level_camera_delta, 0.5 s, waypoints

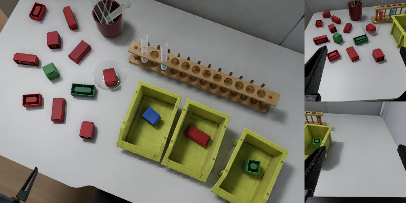R 306 713 -186, 45 11 89, 89 -11 -43, 95. L -289 727 82, 40 17 90, 91 8 -41, 97. Camera 937, 0 96 28, 100 0 0

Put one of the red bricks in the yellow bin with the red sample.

R519483553473495480487 L514421533471496503489
